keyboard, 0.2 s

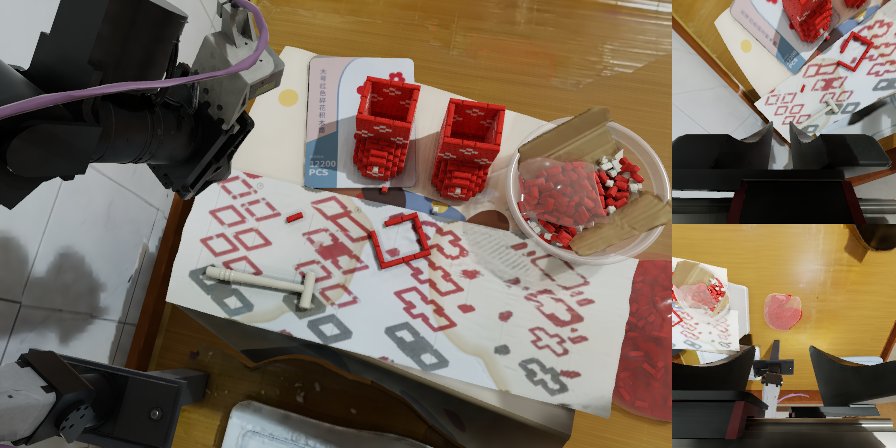R 518 319 43, 12 88 46, 98 -2 -20, 87. L -173 465 197, 32 89 34, 63 7 -77, 25. Camera 639, -9 96 25, 100 9 0

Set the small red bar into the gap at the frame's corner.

L> d11 f14 s2 e3 x1
